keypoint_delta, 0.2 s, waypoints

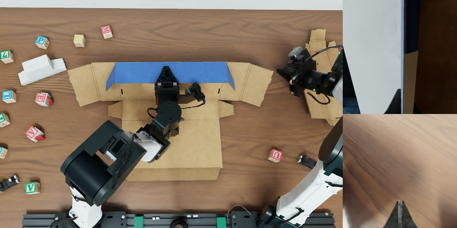R 364 802 415, -61 57 56, 69 2 73, 0. L 4 741 383, -3 4 100, 0 100 -4, 2. Camera 903, 2 95 32, 100 -2 0

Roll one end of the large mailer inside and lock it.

R497499469501501499500501500 L498499481502494500502503500
